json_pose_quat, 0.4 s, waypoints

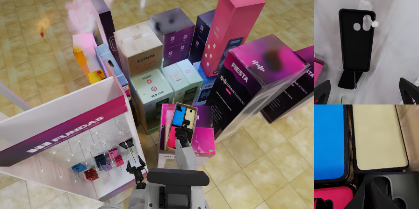R 565 -108 103, 65 -17 -74, -27 -96 -2, 7. L 371 251 -63, 92 39 -6, 39 -87 30, 88. Camera 71 54 1348, 49 3 -87, 6 -100 0
{"right": {"position": [0.565, -0.108, 0.103], "rotation": [0.039, 0.924, -0.132, 0.357], "gripper": 0.007}, "left": {"position": [0.371, 0.251, -0.063], "rotation": [0.034, -0.683, -0.250, -0.685], "gripper": 0.088}}

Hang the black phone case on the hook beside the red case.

{"right": {"position": [0.539, -0.092, 0.210], "rotation": [-0.040, 0.907, -0.129, 0.399], "gripper": 0.000}, "left": {"position": [0.353, 0.213, 0.008], "rotation": [-0.166, -0.745, -0.208, -0.611], "gripper": 0.090}}
